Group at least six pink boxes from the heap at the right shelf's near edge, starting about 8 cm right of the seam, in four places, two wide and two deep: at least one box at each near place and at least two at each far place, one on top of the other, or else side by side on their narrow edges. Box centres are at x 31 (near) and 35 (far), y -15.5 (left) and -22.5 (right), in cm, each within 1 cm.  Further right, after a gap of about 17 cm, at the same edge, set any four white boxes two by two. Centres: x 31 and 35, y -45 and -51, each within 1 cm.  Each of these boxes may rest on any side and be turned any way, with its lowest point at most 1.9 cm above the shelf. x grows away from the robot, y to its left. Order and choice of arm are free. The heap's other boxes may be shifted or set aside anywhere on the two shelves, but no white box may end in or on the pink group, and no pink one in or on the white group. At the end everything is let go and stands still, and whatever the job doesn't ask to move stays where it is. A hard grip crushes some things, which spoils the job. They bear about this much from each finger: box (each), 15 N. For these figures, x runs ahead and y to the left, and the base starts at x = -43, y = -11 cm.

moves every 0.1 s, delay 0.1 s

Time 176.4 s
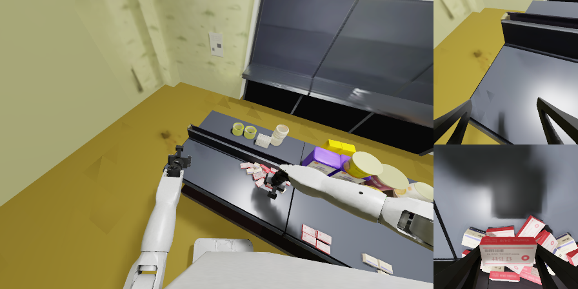C554 R581713325501600501412500548068e643604253 L439695368494561579599514497089e447650217 E500553

R519498478499515500500
R523498475499518500500
R524499474499518500500
R522499474500518500500
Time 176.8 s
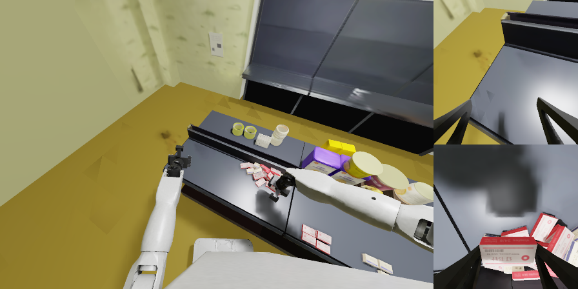C554 R587712318500600500425500566068e647602247 L439695368494561579599514497089e447650217 E500553

R521500474500518500500
R521500474500518500500
R521500474499518500500
R522500475499518500500
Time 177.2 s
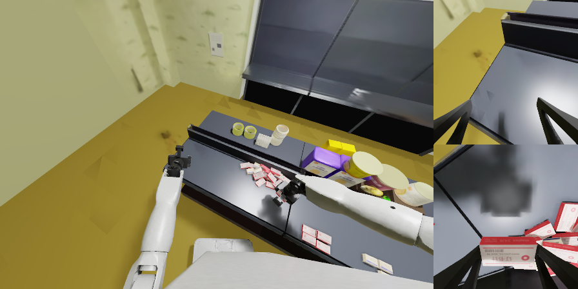C554 R594712309500600500445500583068e653598238 L439695368494561579599514497089e447650217 E500553

R522501476500518500500
R522501475500518500500
R522501473500518500500
R522502473499518500500
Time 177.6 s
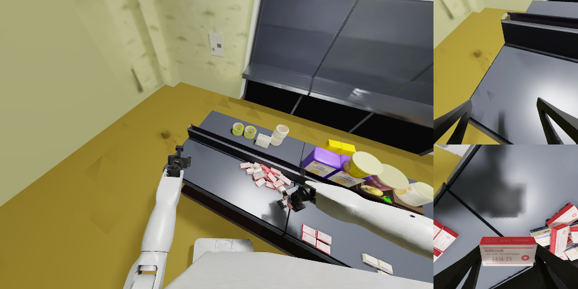C554 R601712300499600501469499595068e657594231 L439695368494561579599514497089e447650217 E500553

R522502473499518500500
R523502474499518500500
R522502474499518500500
R523502474500518499500
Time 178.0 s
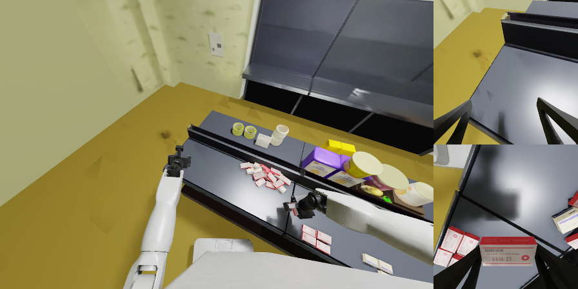C554 R609712291498600500495500600068e661589224 L439695368494561579599514497089e447650217 E500553

R522502474500518499500
R521503472499518500500
R522504473499518500500
R524504472499516499500
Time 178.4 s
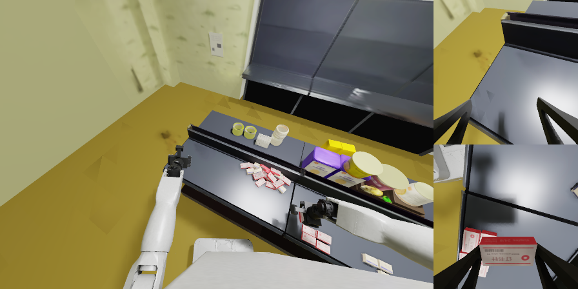C554 R616714283498600501522499598068e663584219 L439695368494561579599514497089e447650217 E500553

R525505471499514499500
R524506472499511499500
R522507474499508500500
R515505483499504500500
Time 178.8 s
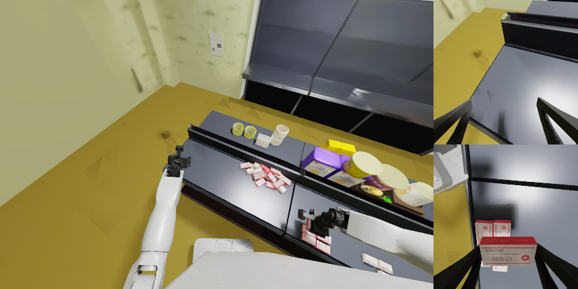C554 R624716273498600501540500592068e665579214 L439695368494561579599514497089e447650217 E500553

R511508488500502499500
R507511492500502500500
R505511492
R501511494
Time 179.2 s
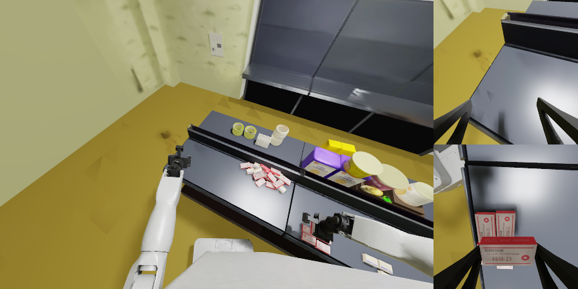C554 R629719269499600501543500590068e666578213 L439695368494561579599514497089e447650217 E500553

R499511497
R497510499
R498509499
R499507499
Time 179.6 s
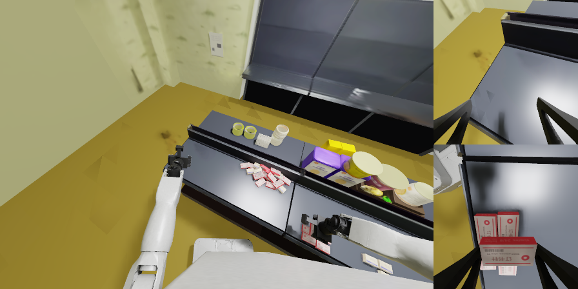C554 R629723268498600500544501590068e665581213 L439695368494561579599514497089e447650217 E500553

R500507500
R500507500
R499505500
R498502500
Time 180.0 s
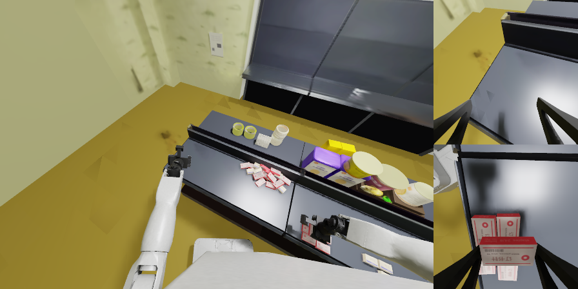C554 R629725268498600500544501590068e664583213 L439695368494561579599514497089e447650217 E500553

hold
hold
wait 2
R500501499
R500502499501500499500
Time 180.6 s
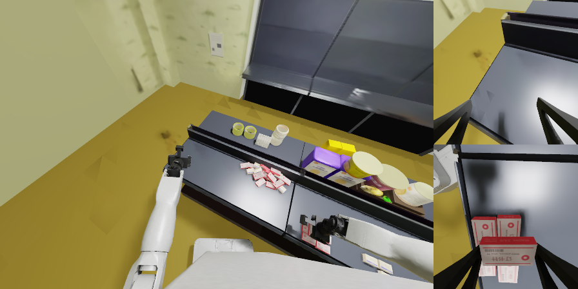C554 R628726268498600500544501590068e663584213 L439695368494561579599514497089e447650217 E500553

R500505499
R499508499
R500511499
R500511500
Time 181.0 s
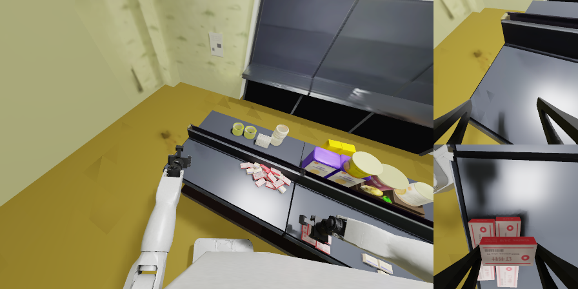C554 R629728268499600501544500590068e663586213 L439695368494561579599514497089e447650217 E500553

R499508500
R499505501
R499502501500500500517
R500500500500500500517
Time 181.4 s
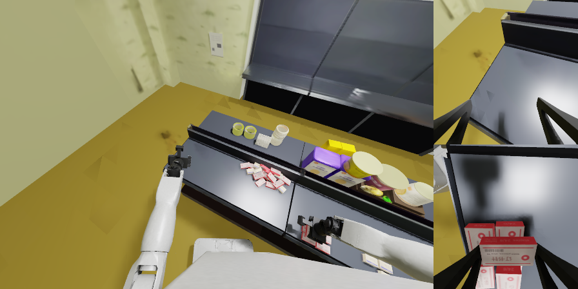C554 R628732268499600501544500590071e661589213 L439695368494561579599514497089e447650217 E500553

R500498500500500500511
hold
hold
hold
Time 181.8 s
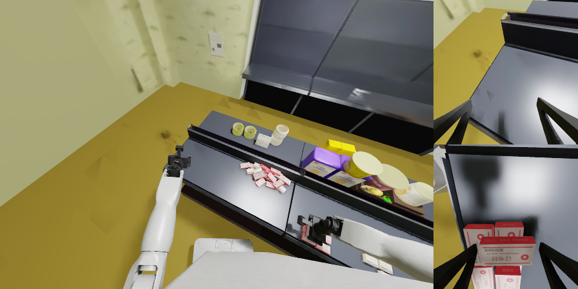C554 R628732268499600501544500590084e661588213 L439695368494561579599514497089e447650217 E500553

hold
R501497500
R501495500
R500489499
R501483498
R503476498
R504471499
R504474500
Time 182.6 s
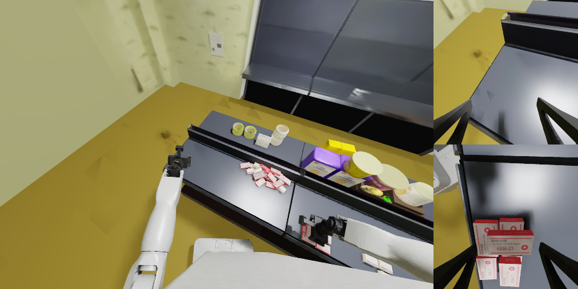C554 R627726267498600500543500590084e663584213 L439695368494561579599514497089e447650217 E500553

R504480501
R503490500
R502496500
R500498500
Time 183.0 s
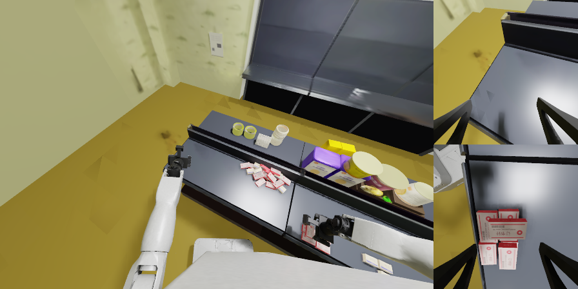C554 R629720267499600501543500590084e666578213 L439695368494561579599514497089e447650217 E500553

R499498500
R499498500
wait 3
R498498505501501500500
R497497511501502501500
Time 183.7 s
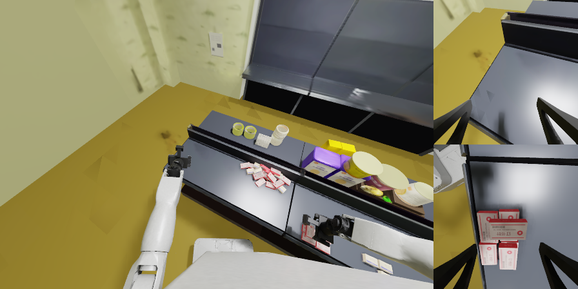C554 R629719267499600501544500590084e666578213 L439695368494561579599514497089e447650217 E500553

R493495521501505502495
R488494527502507502495
R486493534502507502494
R486494534502507503494
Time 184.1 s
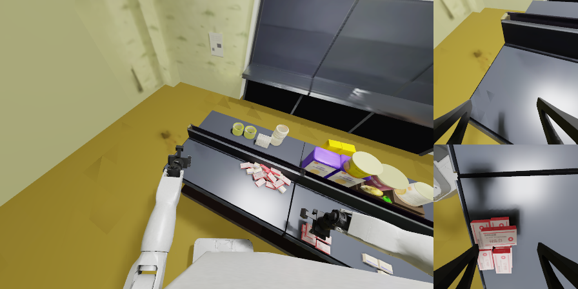C554 R626718275497600502550499586079e665581214 L439695368494561579599514497089e447650217 E500553

R487496535502508503494
R487496534502508503494
R486497534502508503494
R485498534503508503494
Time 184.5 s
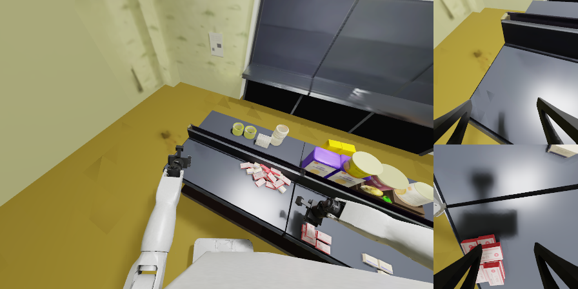C554 R622716288495600506560499580069e662586217 L439695368494561579599514497089e447650217 E500553

R486498535503508502494
R486498534502508502494
R485498535502508503494
R485499536503508503494
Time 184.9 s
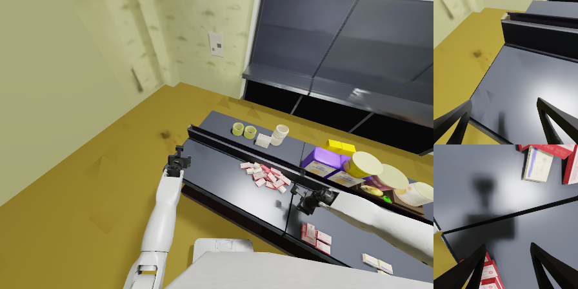C554 R617716301492599509569499573059e659593221 L439695368494561579599514497089e447650217 E500553

R486500535502507502500
R486501534502507502500
R485502534502506503500
R486502532502504502500e488512521
